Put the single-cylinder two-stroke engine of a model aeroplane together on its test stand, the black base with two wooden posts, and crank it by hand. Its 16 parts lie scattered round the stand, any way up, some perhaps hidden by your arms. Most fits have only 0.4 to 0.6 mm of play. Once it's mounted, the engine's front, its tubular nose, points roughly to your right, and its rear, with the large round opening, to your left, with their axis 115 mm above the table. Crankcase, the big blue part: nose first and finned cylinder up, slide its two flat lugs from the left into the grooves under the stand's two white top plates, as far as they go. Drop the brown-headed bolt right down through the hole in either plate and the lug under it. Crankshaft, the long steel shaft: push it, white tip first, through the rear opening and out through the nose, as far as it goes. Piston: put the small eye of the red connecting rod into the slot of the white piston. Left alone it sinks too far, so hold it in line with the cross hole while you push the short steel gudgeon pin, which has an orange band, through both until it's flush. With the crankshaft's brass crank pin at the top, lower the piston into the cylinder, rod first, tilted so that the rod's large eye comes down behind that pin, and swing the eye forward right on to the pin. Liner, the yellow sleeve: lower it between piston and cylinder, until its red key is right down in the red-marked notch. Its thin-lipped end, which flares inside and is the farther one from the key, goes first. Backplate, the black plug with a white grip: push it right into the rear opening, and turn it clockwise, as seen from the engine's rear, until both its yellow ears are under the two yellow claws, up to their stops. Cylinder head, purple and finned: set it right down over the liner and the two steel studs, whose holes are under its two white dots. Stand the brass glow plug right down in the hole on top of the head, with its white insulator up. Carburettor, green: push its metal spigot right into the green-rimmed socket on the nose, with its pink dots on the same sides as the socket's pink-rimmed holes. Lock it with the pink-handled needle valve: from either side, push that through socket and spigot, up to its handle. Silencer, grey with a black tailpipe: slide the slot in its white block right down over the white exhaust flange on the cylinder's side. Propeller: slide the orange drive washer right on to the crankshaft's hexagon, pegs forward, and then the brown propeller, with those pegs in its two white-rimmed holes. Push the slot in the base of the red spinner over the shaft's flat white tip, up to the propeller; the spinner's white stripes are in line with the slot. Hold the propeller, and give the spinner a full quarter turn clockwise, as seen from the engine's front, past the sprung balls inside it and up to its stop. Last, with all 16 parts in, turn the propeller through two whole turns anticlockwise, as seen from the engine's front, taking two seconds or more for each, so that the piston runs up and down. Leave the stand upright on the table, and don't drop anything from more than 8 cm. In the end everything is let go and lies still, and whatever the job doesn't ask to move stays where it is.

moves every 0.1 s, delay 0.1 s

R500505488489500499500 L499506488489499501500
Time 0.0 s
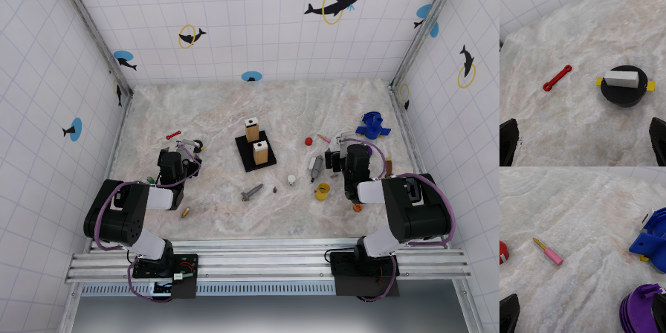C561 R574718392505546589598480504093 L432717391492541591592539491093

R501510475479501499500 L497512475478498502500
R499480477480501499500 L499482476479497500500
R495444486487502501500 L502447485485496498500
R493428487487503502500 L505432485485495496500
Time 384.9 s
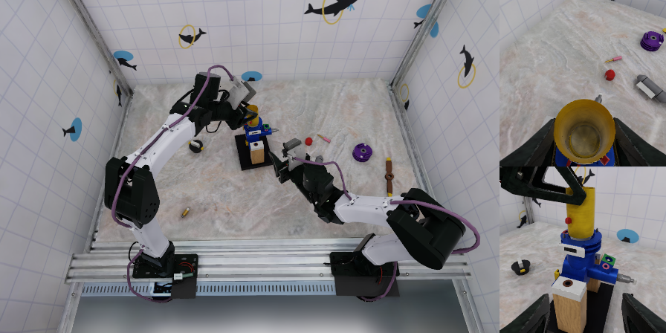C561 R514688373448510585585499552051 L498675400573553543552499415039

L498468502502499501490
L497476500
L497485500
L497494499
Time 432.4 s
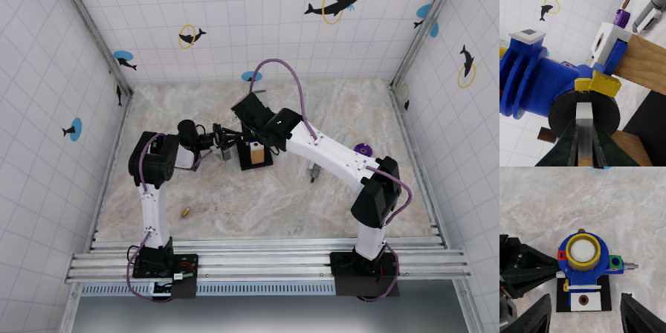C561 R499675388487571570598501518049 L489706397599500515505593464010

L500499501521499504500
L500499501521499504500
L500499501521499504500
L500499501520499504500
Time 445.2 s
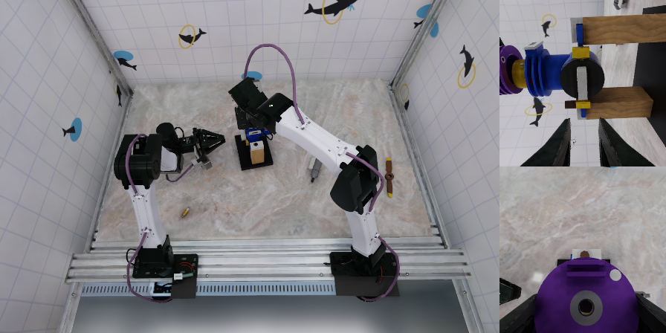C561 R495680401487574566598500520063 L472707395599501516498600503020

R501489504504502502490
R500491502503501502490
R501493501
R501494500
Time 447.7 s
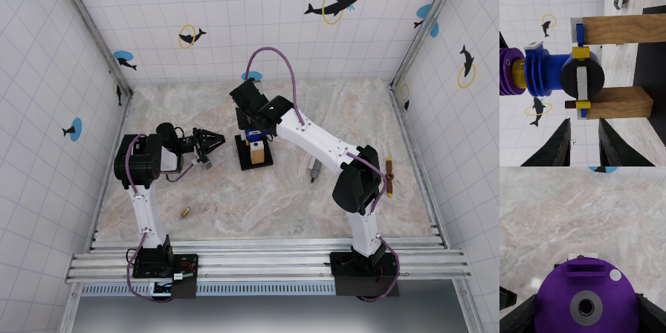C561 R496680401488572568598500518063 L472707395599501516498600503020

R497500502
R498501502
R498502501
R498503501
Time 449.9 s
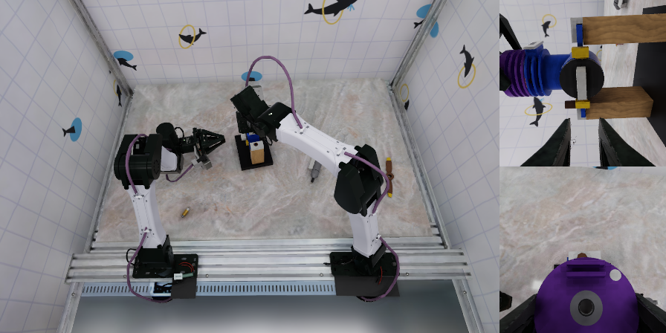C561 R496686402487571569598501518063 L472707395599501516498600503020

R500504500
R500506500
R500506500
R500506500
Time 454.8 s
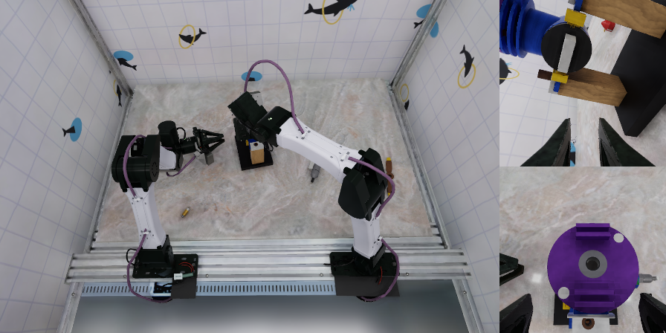C561 R495682393486573567598500520075 L470711400595510530501593464020

R514465481503503501500 L497507500448476504500
R513484489501503499500 L495512493447475505500
R513495493499502497500 L491514483448474507500
R511496494500502498500 L488514476449474509500
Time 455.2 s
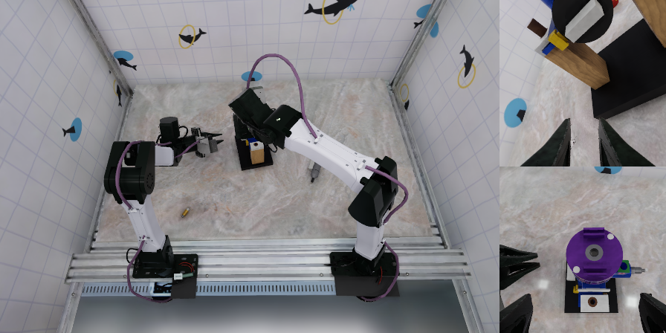C561 R496672388484570569598503520075 L469714401585532541512565425020

R510495494 L485513465450474511500
R510494495 L482512456450473512500
R509494495 L478509445452473515500
R507495495 L475506437453473517500
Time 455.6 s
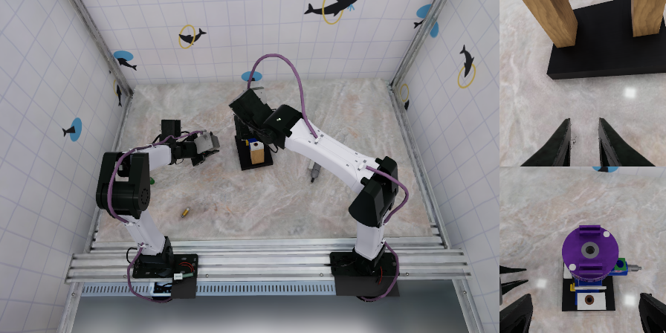C561 R497672387485570569598502519075 L464719392570560539530525408020

R505498497 L471501428455474520500
R502503498 L467497421456474522500
R500506499 L464492418459474525500
R499506499 L462487417463474527500
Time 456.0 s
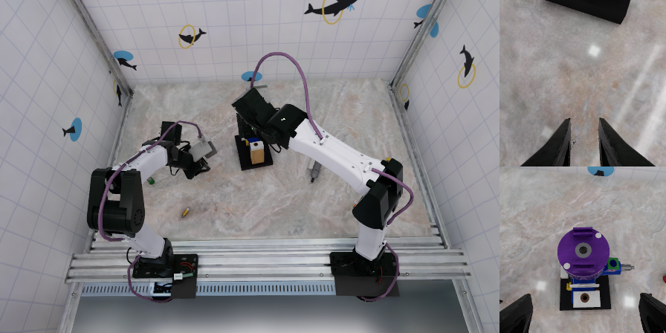C561 R499670387486570570598502518075 L455721373547585523552494415020

R499503500 L463491424466475530500
R499502500 L464496430469475533500
R499501501 L469506442472478534506
R499501501 L472512451475481535506
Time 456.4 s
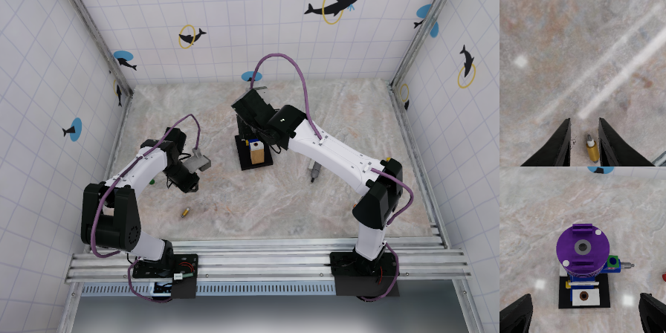C561 R499670386486570570598502518075 L446721354519598500573486433021

L477512464480486531505
L481510472484490526500
L486502482491494517500
L490496488495497511500
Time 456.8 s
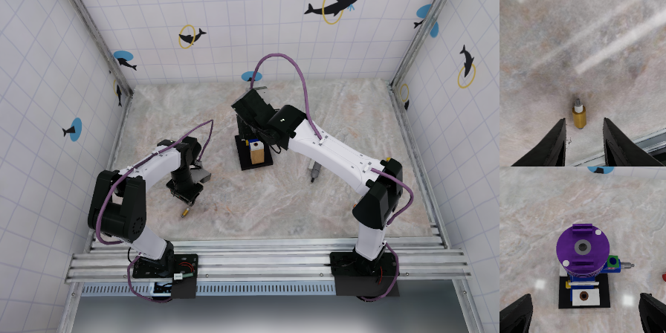C561 R499670386486570570598502518075 L441727344494598482584495445026

L492494490496499507500
L494494490496500505500
L496494491496501504500
L497494491496501504500
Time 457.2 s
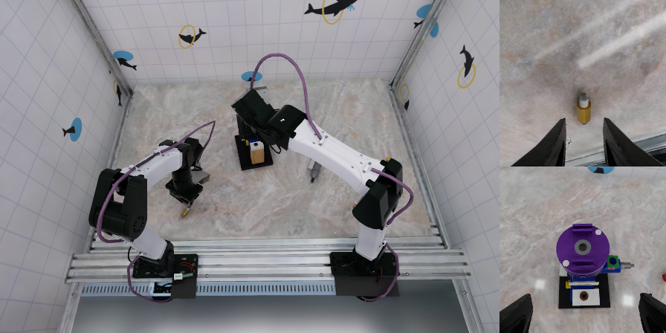C561 R499670386486570570598502518075 L440727344490598481585499448026

L497495492497501503500
L498496495
L499497497
L500498499
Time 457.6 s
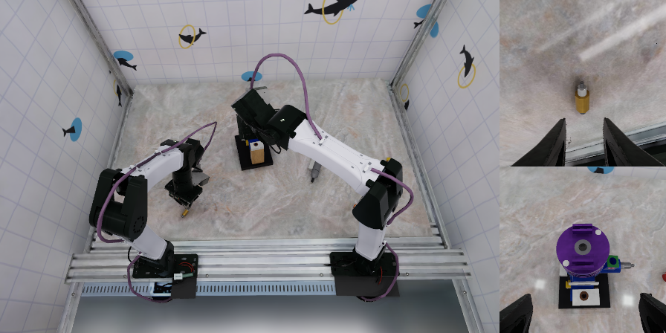C561 R499670386486570570598502518075 L439726341487597478585500447026

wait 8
L500503502
L500506503
L500507503502500499500
L500510502
L499513502
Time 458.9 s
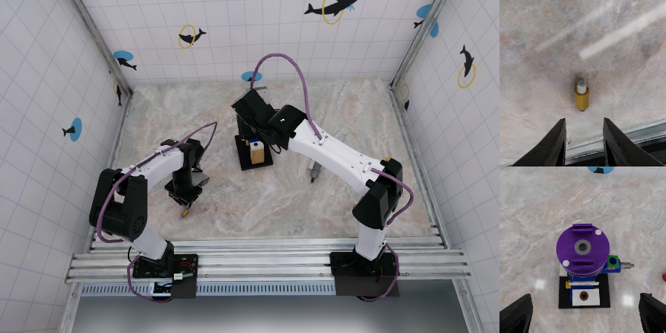C561 R499670386486570570598502518075 L439726341487597478585500447026

L499513501
L498515499
L498516498
L497516498
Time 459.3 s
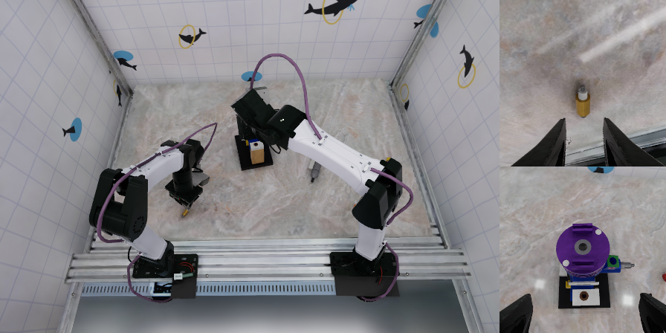C561 R499671386486570570598502518075 L439727342487597480585500447026

L497517498
L497517499500499500500
L497517498
L497517497
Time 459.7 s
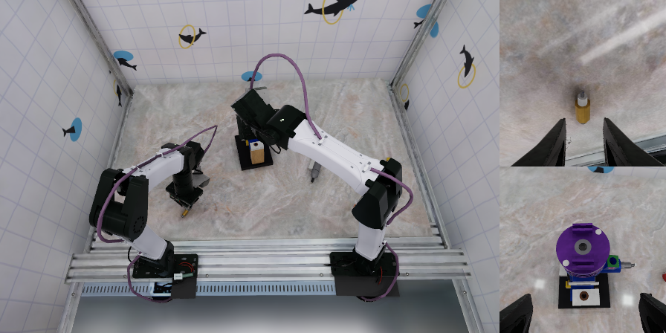C561 R499671386486570570598502518075 L439729342487597480585500447026

L497519496
L496518495
L496517496
L497516497
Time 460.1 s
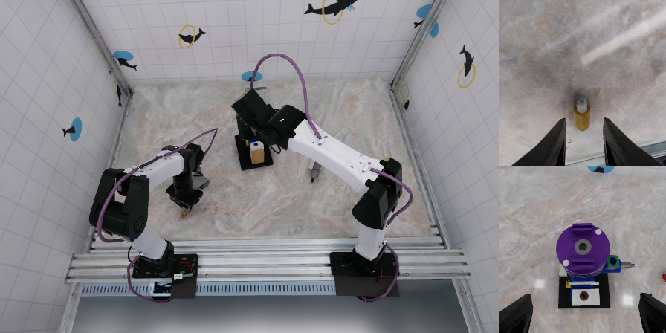C561 R499671386486570570598502518075 L439731341487597481585500447026

L497516496
L496515495
L496514495
L497512496
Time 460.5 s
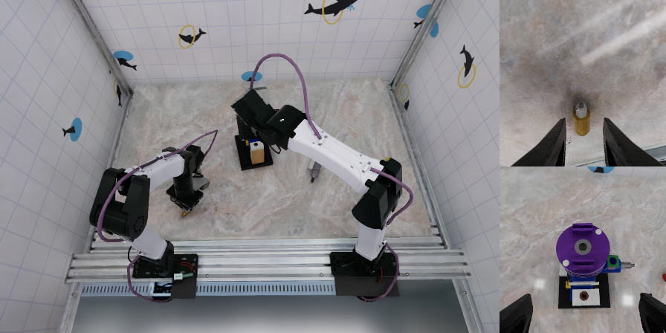C561 R499671386486570570598502518075 L439732341488597481585501447026

L497512497
L497511497
L497511496
L497509497
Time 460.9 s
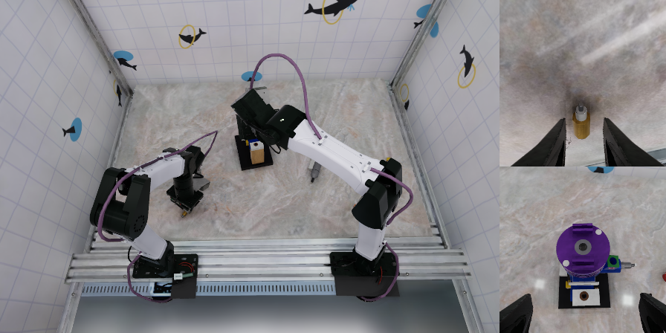C561 R499671386486570570598502518075 L439733340487597480585500447026

L498506499
L498503501
hold
hold
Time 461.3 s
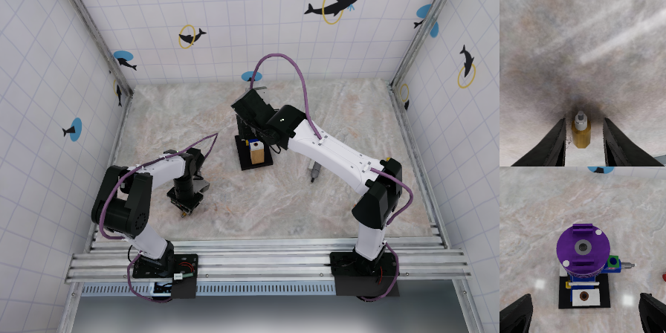C561 R499671386486570570598502518075 L438735340487597480585500448026

hold
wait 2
L500499499499500500494
L500499499499500500494
L500499499499500500488
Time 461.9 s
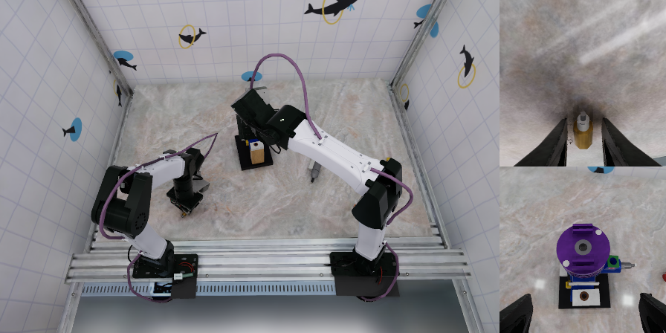C561 R499671386486570570598502518075 L438735340487597480585500448023

L500499499499500500489
L500499500499500500491
L500499500499500500493
L500499500499500500495
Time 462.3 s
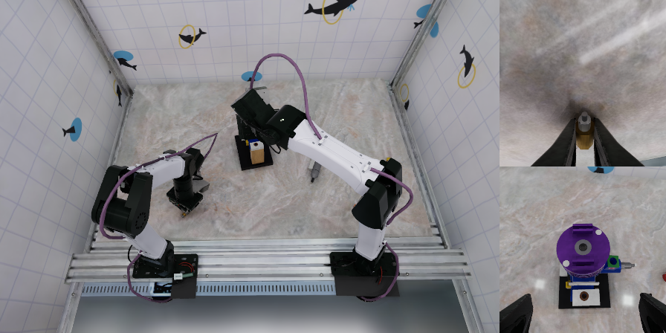C561 R499671386486570570598502518075 L438735340487597480585500448012

L500499500499500500495
L500499500499500500504
hold
hold
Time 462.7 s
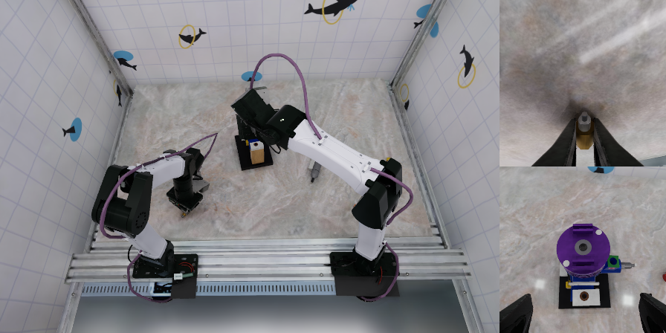C561 R499671386486570570598502518075 L438735340487597479585500448012

hold
hold
R493501506498487504500 L503490500500500498500
R486502513497474508500 L506480501500500496500
R495506519498462510500 L518477511504501488500
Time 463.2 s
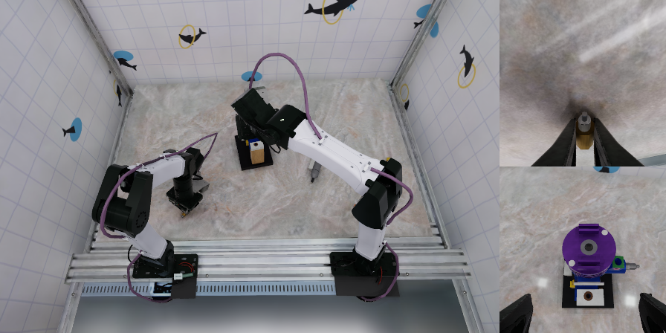C561 R497671387480571568597504523075 L438735340487597478585500448012

R509510521500456510500 L529477520509501481500
R520501513508451512500 L544474532514502470500
R522483505517447517500 L555469542519504463500
R523470493526447520500 L563458553525507456500
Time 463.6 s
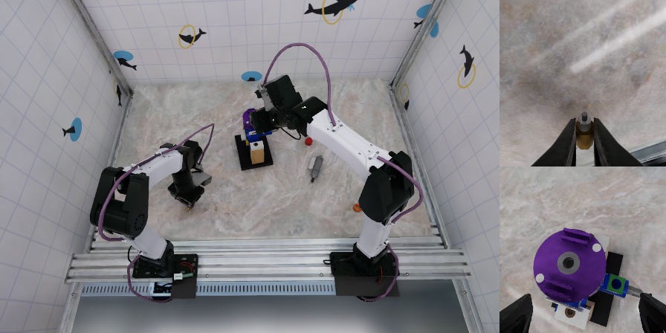C561 R504681397455572552584515553075 L444730344501598482584490447012

R525463486532449521500 L569447561531510452500
R527465478533455519500 L568432561534513451500
R529469473533460517500 L566421560537516451500
R523474472528469514500 L561410554540519452500
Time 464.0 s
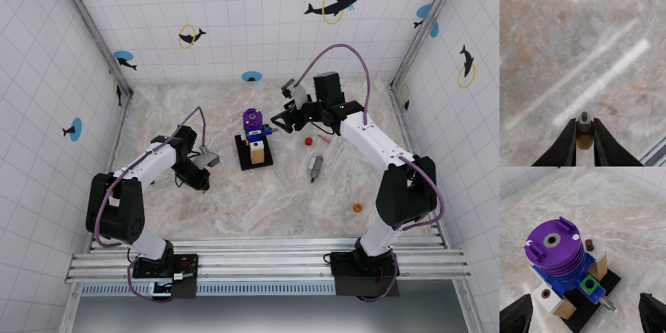C561 R517678398425552541554514583075 L459718358537593500573471438012

R518479472523476511500 L556402547542521454500
R507481476516483508500 L551396543544522457500
R501484480511488506500 L548391541545522460500
R499486483507492504500 L548396547543522464500
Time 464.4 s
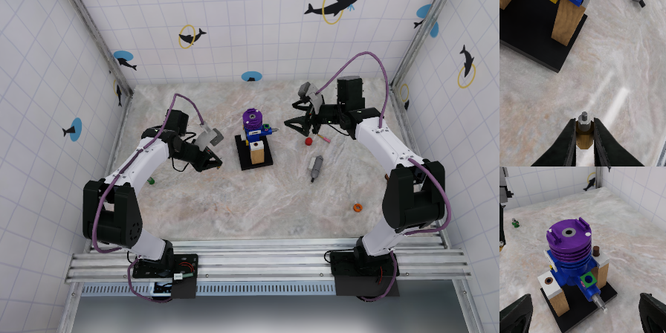C561 R523675395414538533537503593075 L472698371569570516551467421012

R500489485505495503500 L550402552541521468500
R501491486503496502500 L554420557536521473500
R502492486503497502500 L557438557530521477500
R502493489502497502500 L553452546526519480500
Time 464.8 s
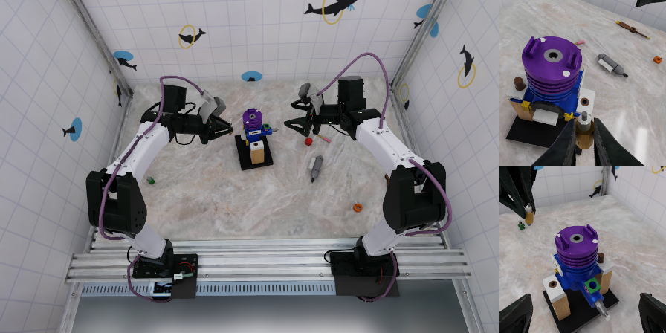C561 R522673393412535531533500594075 L483677388586545523533483407013

R502497494 L548456535524517482500
R501500498 L534466519520513485500
R501503500 L526474510517510488500
R500503500 L518486501512508491500
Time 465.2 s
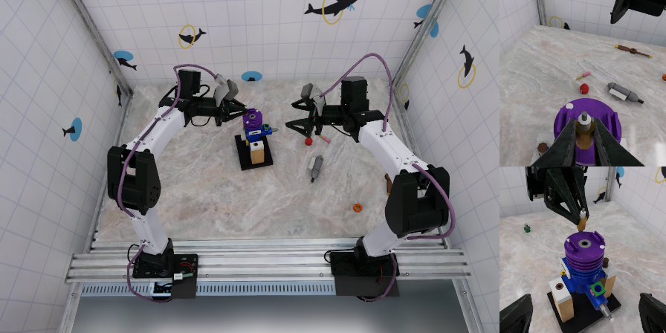C561 R523671391410532530531498595075 L493674401592533518522493403013

R500503501 L515495497509507492500
R500503501 L514496494507507493500
R501503501 L513496493506507494500
R501502501 L513490494506507494500
